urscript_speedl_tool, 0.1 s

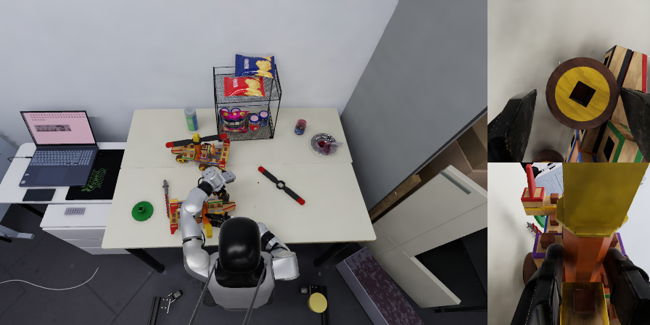R -133 1074 385, -98 -8 17, 14 -92 37, 28. L -77 1092 500, 27 96 -8, 57 -22 -79, 65. Camera 1169, 1 85 53, 100 -2 0

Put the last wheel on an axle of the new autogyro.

speedl(in_tool([0.000, 0.000, 0.000, 0.00, 0.00, 0.00]), a=5) # right
rq_move(255) # right
speedl(in_tool([0.013, -0.010, -0.072, 0.00, 0.00, 0.00]), a=5) # left
rq_move(54) # left
